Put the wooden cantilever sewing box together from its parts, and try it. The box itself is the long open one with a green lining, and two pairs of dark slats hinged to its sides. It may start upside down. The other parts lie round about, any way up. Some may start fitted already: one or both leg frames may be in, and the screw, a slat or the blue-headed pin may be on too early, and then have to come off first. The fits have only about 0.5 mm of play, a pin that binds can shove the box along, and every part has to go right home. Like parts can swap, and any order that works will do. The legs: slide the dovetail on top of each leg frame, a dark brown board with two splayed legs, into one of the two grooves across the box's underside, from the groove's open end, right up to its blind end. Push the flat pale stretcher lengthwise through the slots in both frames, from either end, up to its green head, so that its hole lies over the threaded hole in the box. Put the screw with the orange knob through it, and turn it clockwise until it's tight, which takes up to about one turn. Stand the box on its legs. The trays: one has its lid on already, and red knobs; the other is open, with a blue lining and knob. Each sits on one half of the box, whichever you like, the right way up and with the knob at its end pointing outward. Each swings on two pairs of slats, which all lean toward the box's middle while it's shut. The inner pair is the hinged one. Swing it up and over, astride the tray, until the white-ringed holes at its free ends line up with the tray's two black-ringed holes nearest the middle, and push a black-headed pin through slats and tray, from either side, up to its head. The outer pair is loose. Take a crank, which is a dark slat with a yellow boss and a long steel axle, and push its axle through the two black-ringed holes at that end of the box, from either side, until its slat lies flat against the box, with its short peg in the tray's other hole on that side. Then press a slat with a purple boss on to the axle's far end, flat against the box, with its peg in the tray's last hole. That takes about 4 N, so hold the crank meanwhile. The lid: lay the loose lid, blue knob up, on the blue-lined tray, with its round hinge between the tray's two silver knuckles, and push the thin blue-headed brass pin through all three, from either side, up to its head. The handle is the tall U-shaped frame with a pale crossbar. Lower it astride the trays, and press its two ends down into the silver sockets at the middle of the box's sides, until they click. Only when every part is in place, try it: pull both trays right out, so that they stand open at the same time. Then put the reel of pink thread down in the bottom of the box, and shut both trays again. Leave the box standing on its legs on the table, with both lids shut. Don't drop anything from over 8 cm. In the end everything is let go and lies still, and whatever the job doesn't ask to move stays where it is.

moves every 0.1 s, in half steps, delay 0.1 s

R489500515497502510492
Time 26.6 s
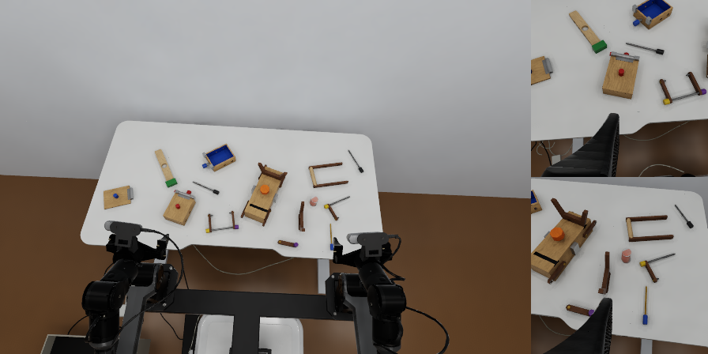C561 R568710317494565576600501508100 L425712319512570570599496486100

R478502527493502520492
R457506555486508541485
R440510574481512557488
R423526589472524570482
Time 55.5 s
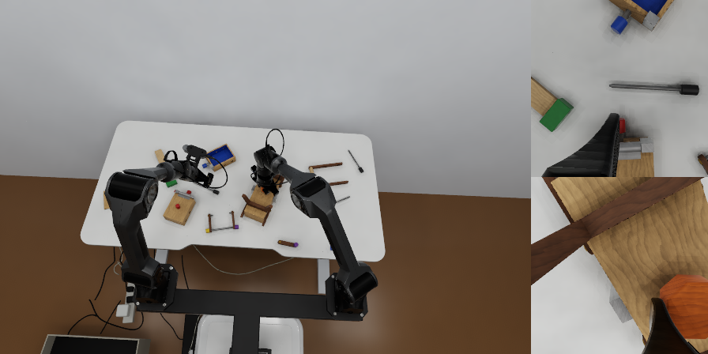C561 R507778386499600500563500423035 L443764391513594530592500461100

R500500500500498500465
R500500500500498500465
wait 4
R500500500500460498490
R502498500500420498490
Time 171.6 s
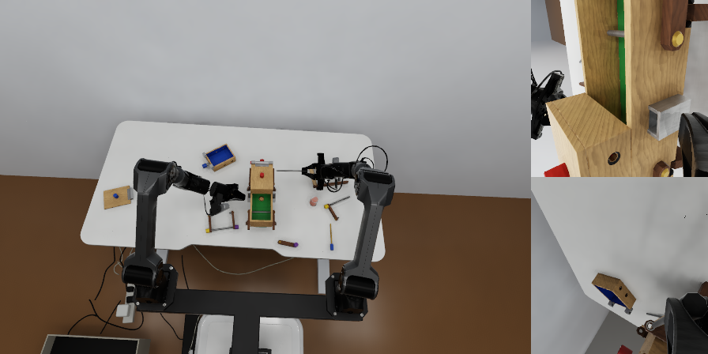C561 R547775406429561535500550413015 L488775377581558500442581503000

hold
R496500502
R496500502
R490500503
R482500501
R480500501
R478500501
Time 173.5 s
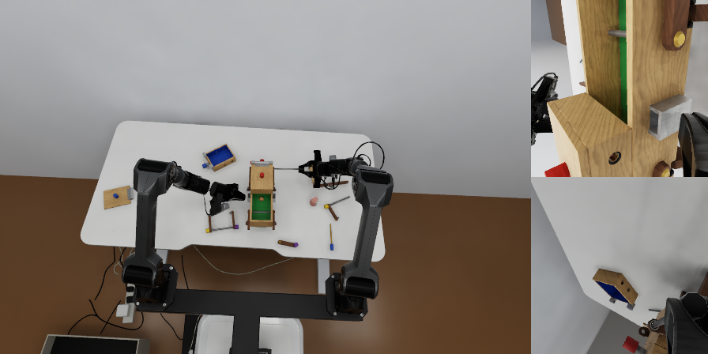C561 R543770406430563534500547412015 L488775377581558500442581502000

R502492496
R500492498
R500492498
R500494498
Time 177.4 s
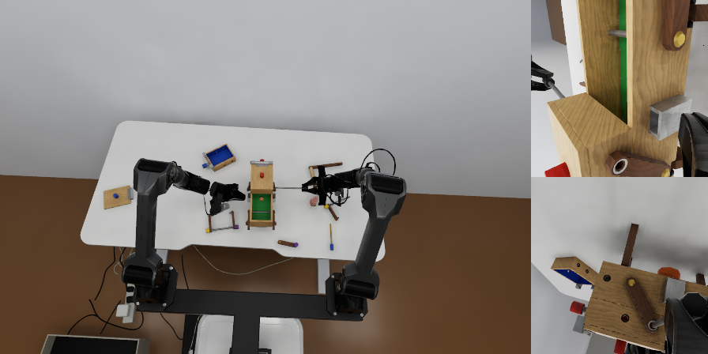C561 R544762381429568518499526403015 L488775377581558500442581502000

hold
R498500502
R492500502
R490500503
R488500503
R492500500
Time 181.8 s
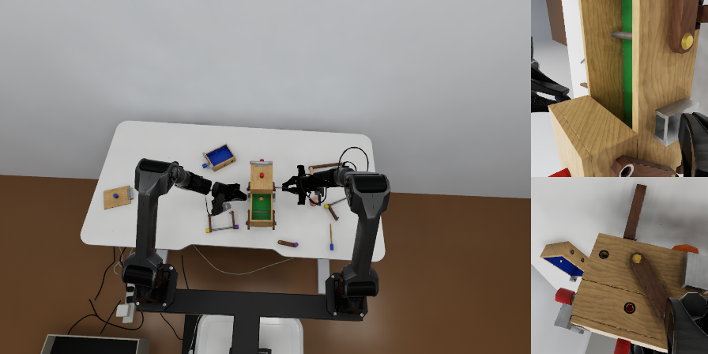C561 R525762381430569519500526403015 L489775377582558500442582502000

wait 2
R494498502
R490498505500498502490 L502500502
R486498505
R482498503
R478498499 L502498502
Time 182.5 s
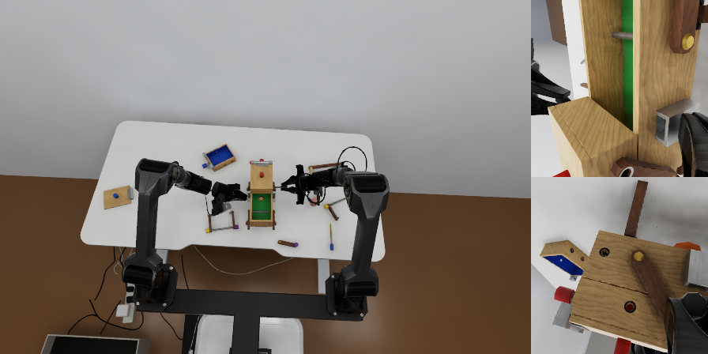C561 R524762382429568518500526403015 L489775377582558500442582502000

R474498497498498502490 L504498500
R472498496498496504490 L504498500
R470498494498496504490 L504496500
R467496492500496506490 L504496498500500498500
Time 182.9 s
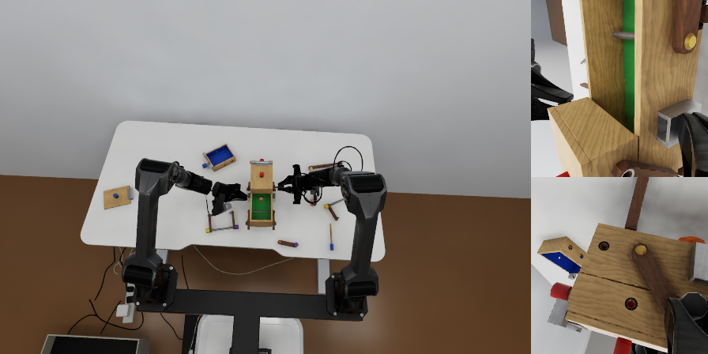C561 R520762382429568518500525403015 L490775377581558500442581502000

R467494490500494506490 L506494498
R471494490498494504490 L506494498
R471494490498494504490 L506494496
R473494490498496506490 L506494496
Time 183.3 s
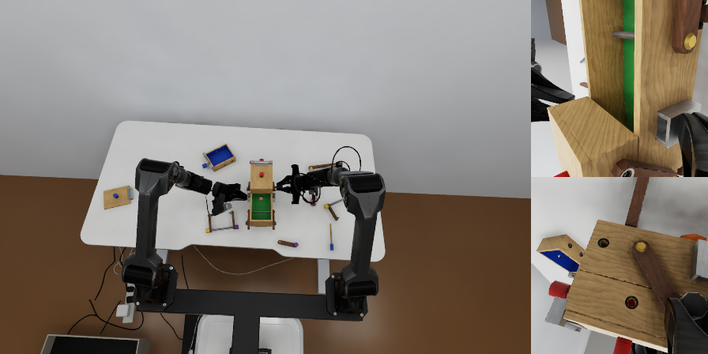C561 R520762382429568518500526403015 L490775377581558500442581502000

R473494490498496506490 L506494496
R479494491498496506490 L506494496
R483494491498496504490 L506494496
R483494491498496504490 L506494496
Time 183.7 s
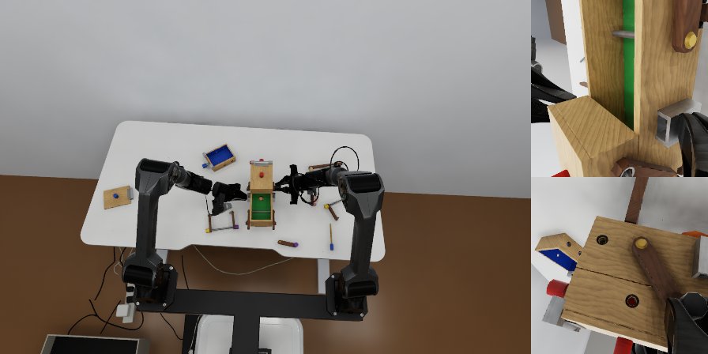C561 R518762382429568518500526403015 L490775377581558500442581502000

R483494491498496504490 L506496496
R483494491498496504490 L506496496
R483494491498496504490 L506496496
R492496496498498502514 L500498498
R500500500500500500514 L496500500
R500500500500500500511
R512504505
R518506507
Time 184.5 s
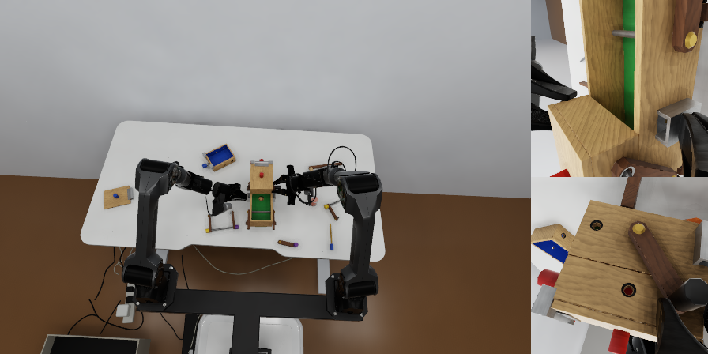C561 R515761380427567516501525403027 L490775377581558500442581502000

R518506507
R518506507
R518506507
R516506507
R514506505
R510506503
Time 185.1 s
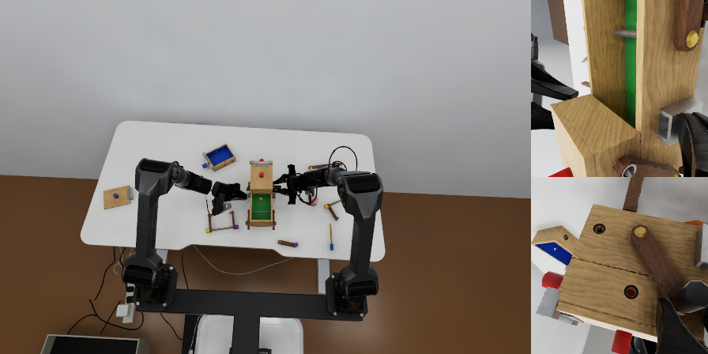C561 R517761381428567517500525403027 L490775377582557500443582502000

R506506502
R504504500
hold
hold
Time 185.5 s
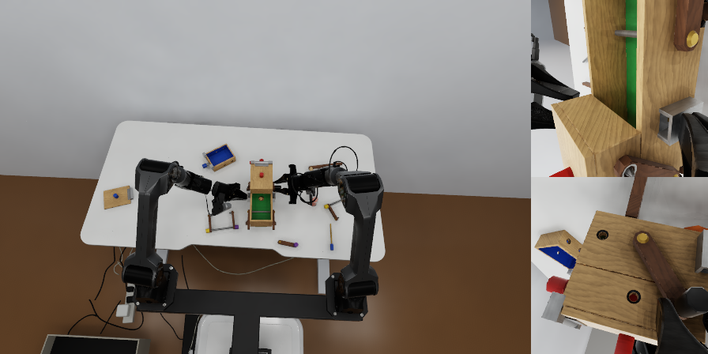C561 R517762382428567518500525403027 L490775377582557500443582502000

hold
hold
R512492497 L484502501
R522482495 L470504500500498502500
R547466485502500496500 L452496505516510503500
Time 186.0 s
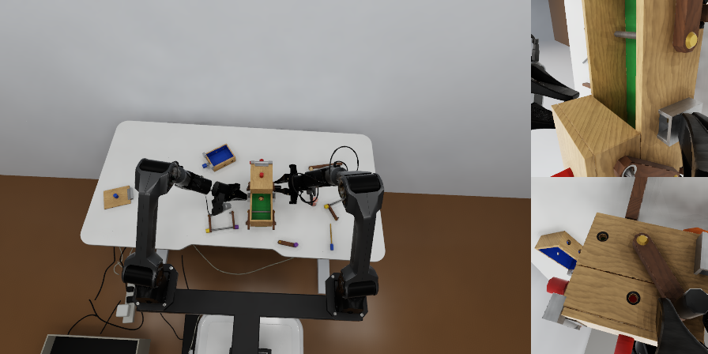C561 R518762382429568518500526403027 L489775377582557500443582503000

R565456474500498494500 L440488507532520506500
R595462452503488480500 L449480513552536507500
R620474435504480466500 L463470524569546508500
R638486422507474454500 L474470536579552508500
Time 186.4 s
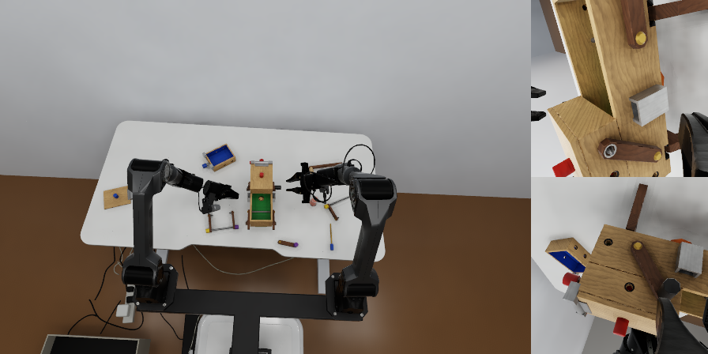C561 R534755378436574519507530405027 L480773379581559500443577530000

R646494418507472448500 L478472541581556509500
R650498419509472443500 L479478545581556511514
R652500423511472441500 L477482547579556514512
R640500430511474445500 L475486550579556514521
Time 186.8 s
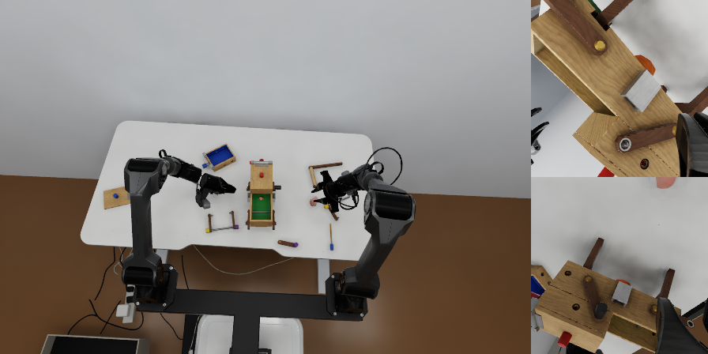C561 R558753366458589515531530410027 L478770384579561500459553575012

R627500437509476451500 L475488552579558516513
R597500450508480461500 L473490554579558516519
R574500462506484470500 L473490556579560518513
R543502478503490482500 L473492558577560520519
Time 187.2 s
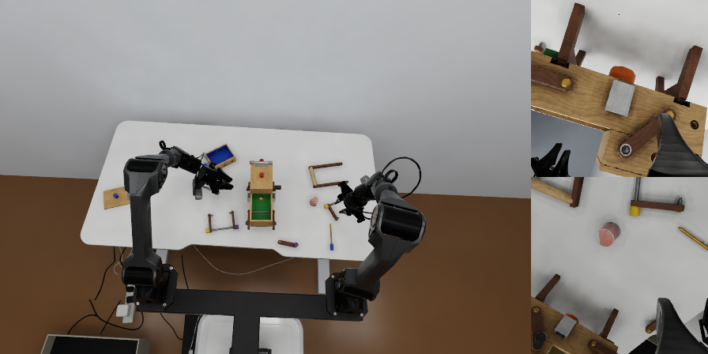C561 R574752358476596516546525415027 L475769389576565499484520597034

R519502489502494492500 L473492560577562520513
R506502496 L475492560575564520519
R502502496 L477492557573566520513
R500502496 L479496557571566522519
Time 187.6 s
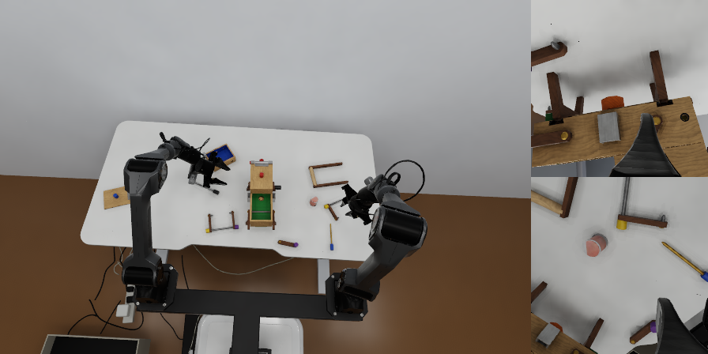C561 R578752356480597516550524417027 L470768397570571500524477594062

L481500555569568524513
L481502557569570524519
L481504557567570524514
L479506559566572526519
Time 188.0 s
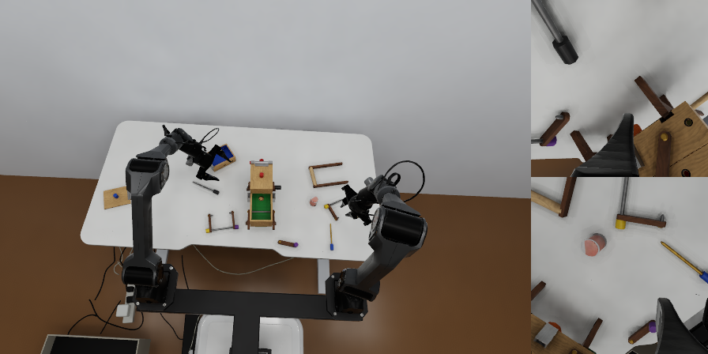C561 R578752355480597516550524417027 L467769403563578500556455569084

L479506559564572526513
L479504561562574529506
L481504561560574529500
L482506563558576531500
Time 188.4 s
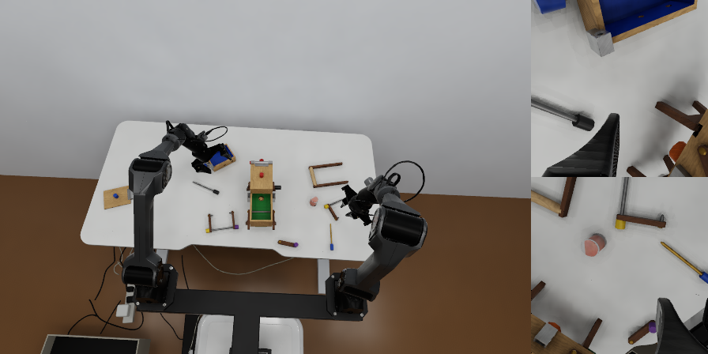C561 R578752355480597516550524417027 L462770410554584500582448524100

L482506565558578531500
L482508565556580531500
L484508565554580531500
L486512565550580533500
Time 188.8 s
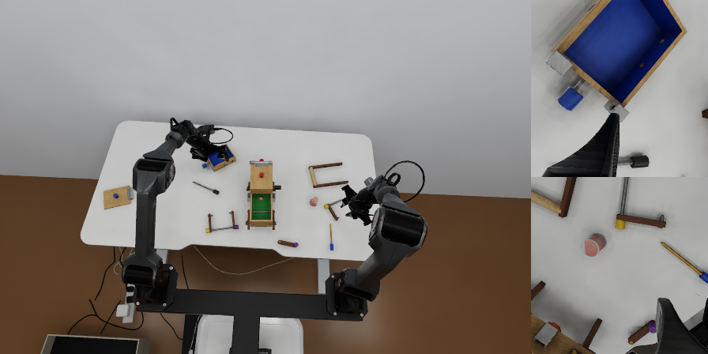C561 R578752355480597516550524417027 L458773417542591503588461473100

L488514565550580535500
L491516559544576532500
L495518552538570530500
L501512544531554522500
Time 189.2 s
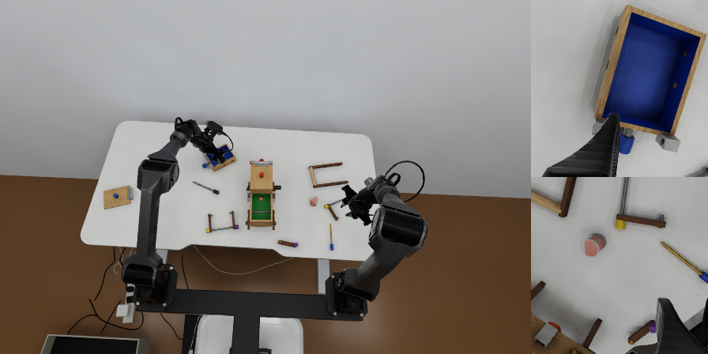C561 R578752355480597516550524417027 L454778426528596507567486427100

L504508536525542519500
L508500530519524511500
L507494526514512505500
L509490522512504501500
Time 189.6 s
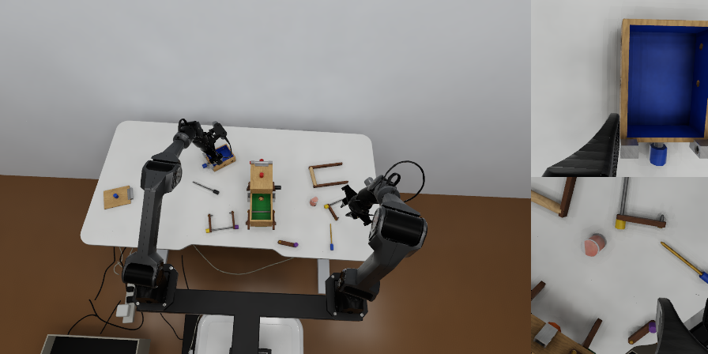C561 R578752355480597516550524417027 L453781428522597509553495416100

L509488520510502499500
L509488520510502499500
L509488520510500499500
L509490516508500500500
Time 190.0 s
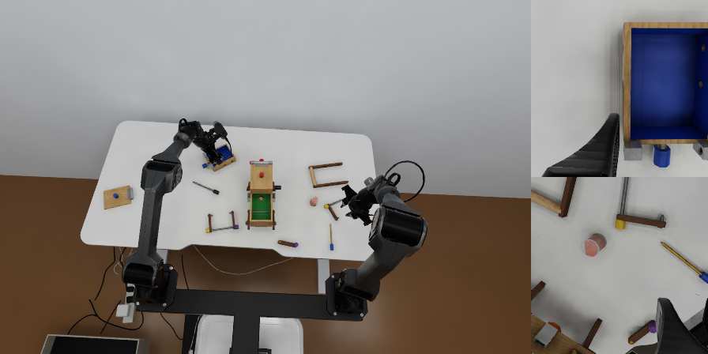C561 R578752355480597516550524417027 L453780428522597510553497415100

L507492512
L502494506
L500496504
hold
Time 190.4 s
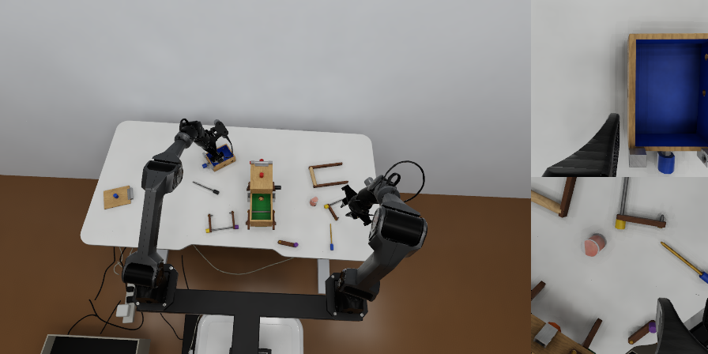C561 R578752355480597516550524417027 L454780430522597512552499415100

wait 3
L502510500
L504520502
L508538506
L512556505
L516562503
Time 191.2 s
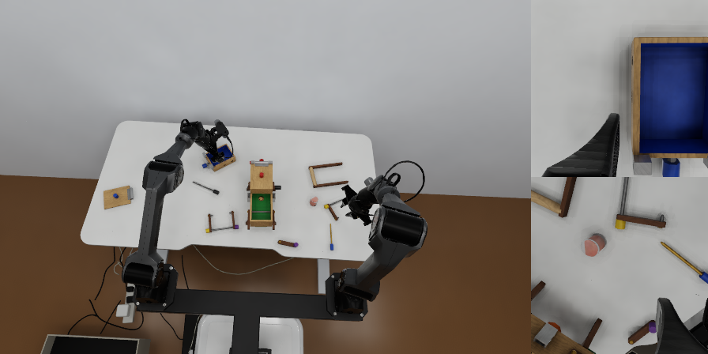C561 R578752355480597516550524417027 L455783431522597513552500415100

L516564503
L512552503
L510542503
L506524502
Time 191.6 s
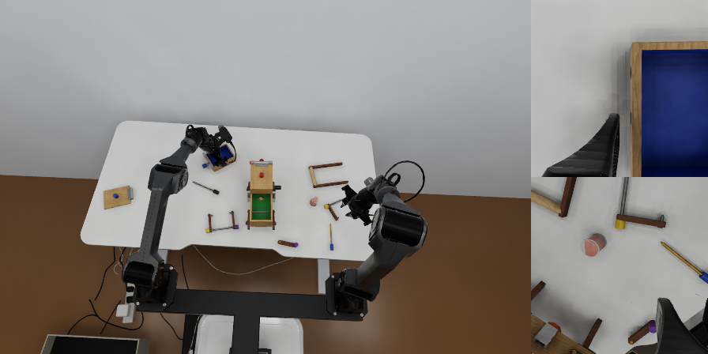C561 R578752355480597516550524417027 L457792432522597513552499414100

L502514502
L502506500
L502504500
L500506498
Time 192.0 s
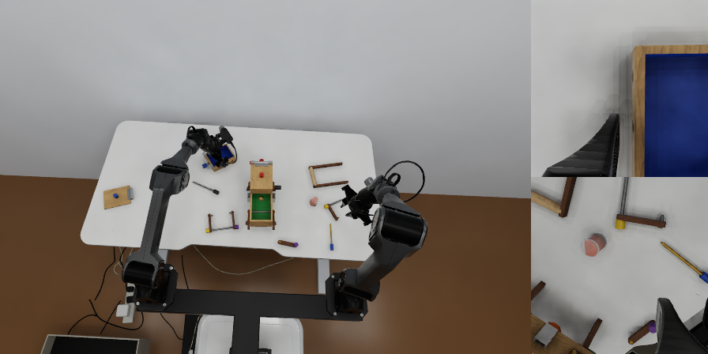C561 R578752355480597516550524417027 L458793432522597513552500414100

L500506496
L500506496
L500506496
L500504496
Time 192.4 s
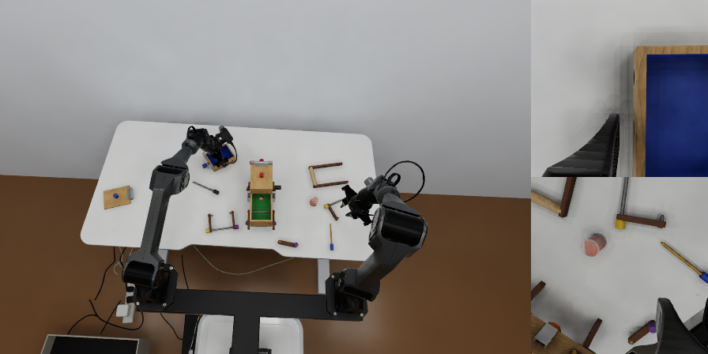C561 R578752355480597516550524417027 L458793432522597513552500415100

L500504498
L500502498
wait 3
L500500498500502500460
L500500498500500500460
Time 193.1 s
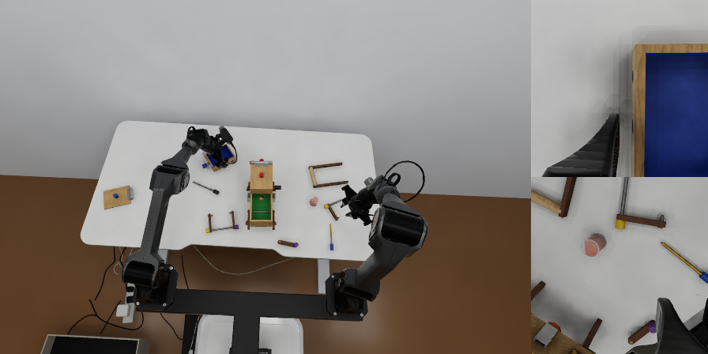C561 R578752355480597516550524417027 L458794432522597513552499415086

L500500498500500500460
L500500500500500500460
L500500500500502500460
L500500500500502500460
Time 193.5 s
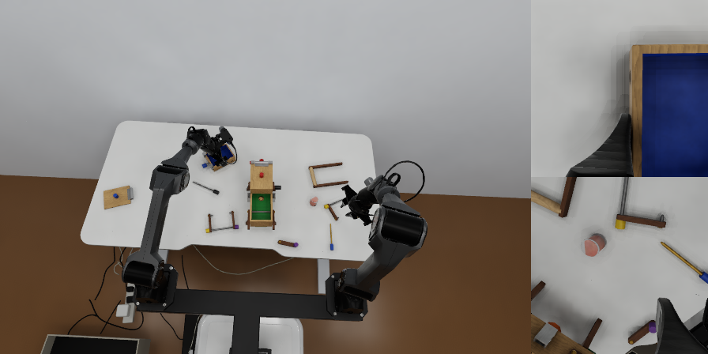C561 R578752355480597516550524417027 L458794432522597513552499415084

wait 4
L500484498
L500470498
L500436496500496500490
L502402496500494500490
L506356494502482498490
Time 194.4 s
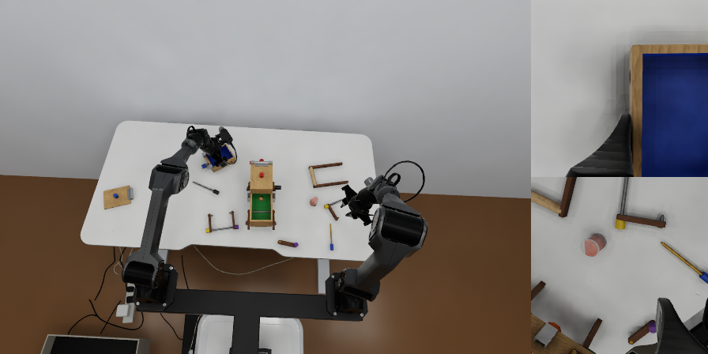C561 R578752355480597516550524417027 L457791431522597511552498415084

L509328489504472498490
L515318475502464498490
L520318465502460498490
L531332442500458498490
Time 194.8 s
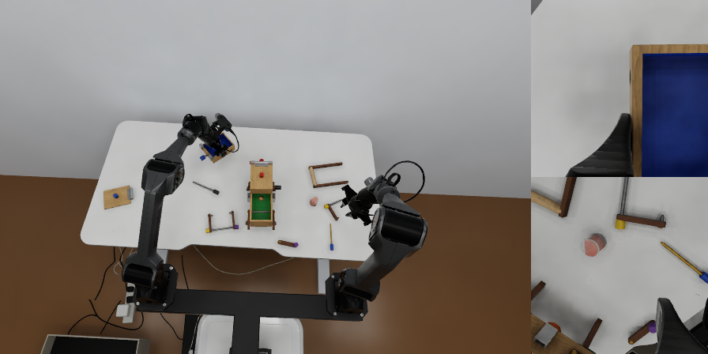C561 R578752355480597516550524417027 L460763428520597516566499425084

L540344424498456498490
L556374399498456498490
L569400382498456498490
L579434367500456498490
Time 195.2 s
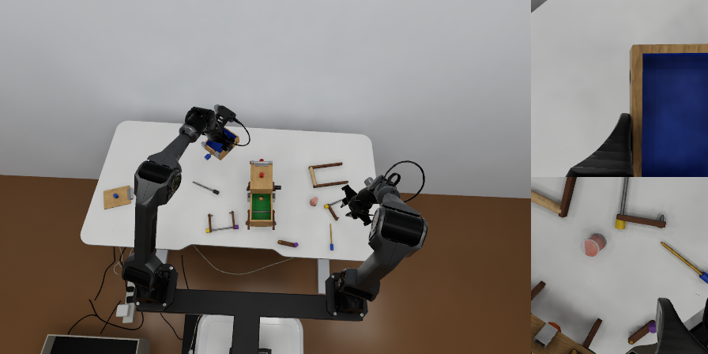C561 R578752355480597516550524417027 L467743416516597518580499440084

L584456365502454498490
L587472367504454498490
L587478371506454498490
L587488373506454496490
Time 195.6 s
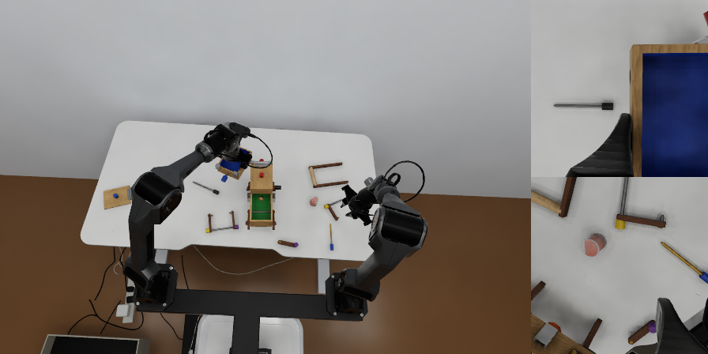C561 R578752355480597516550524417027 L482738392509598519592500460084

L587494375506454496490
L583518379506454496490
L579538381504452496490
L559570410504458498490
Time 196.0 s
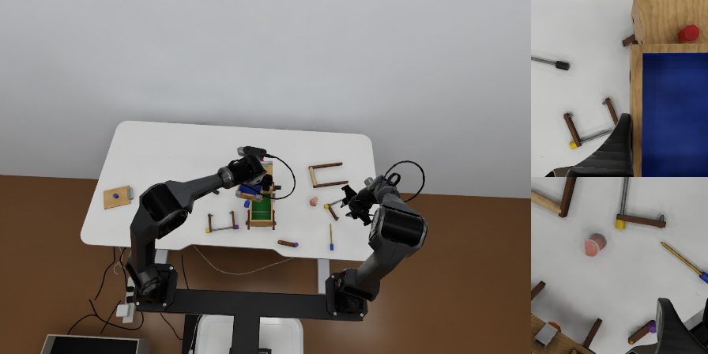C561 R578752355480597516550524417027 L500740368505597524599499485084

L539598440502466500490
L517594475502480502490
L508576496502490500490
L504550506
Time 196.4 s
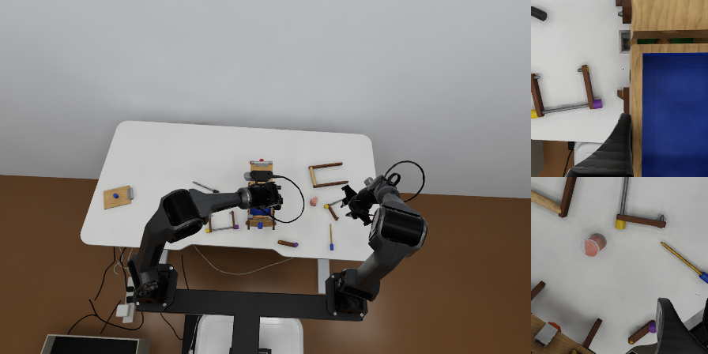C561 R578752355480597516550524417027 L503754359499597524600501499084

L504534508
L502518508
L500506508
L498500508
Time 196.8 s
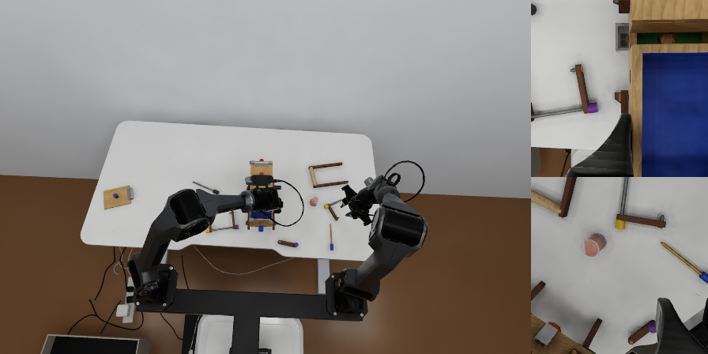C561 R578752355480597516550524417027 L504760359500597524600500499084

L498498508
L498498508
L498498508
L498498506
L498500504
hold
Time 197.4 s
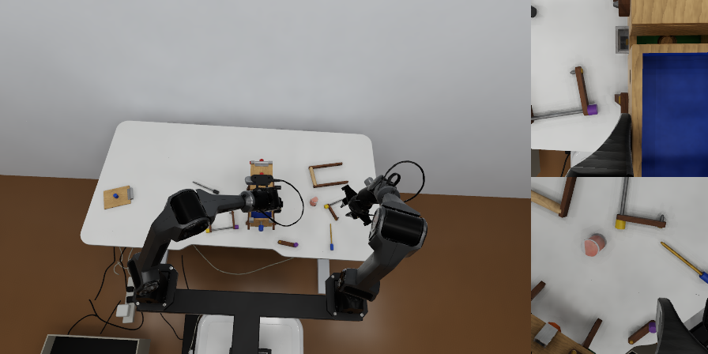C561 R578752355480597516550524417027 L504760360500597525600500499084

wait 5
L502504506
L503508510
L503516514498500498490
L507518514
